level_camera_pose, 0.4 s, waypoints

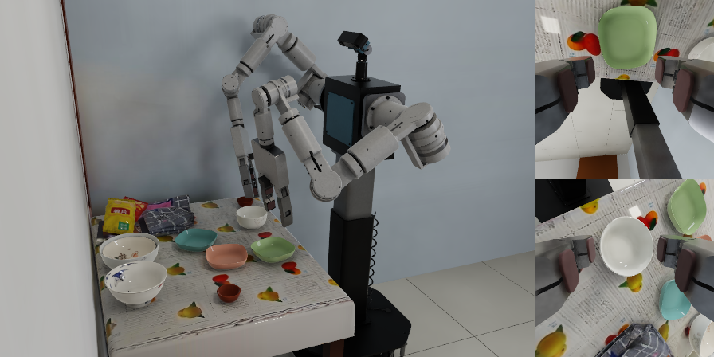R -62 759 1880, 20 89 -42, -21 -38 -90, 101. L 37 711 1579, 14 96 23, -48 -14 87, 102. Camera 881, 0 34 94, 100 0 0
R484690720520589458479462410101 L509678645514596523452486587102

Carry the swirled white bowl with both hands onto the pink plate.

R484691733526589462457476413101 L510678643514596523452486587101
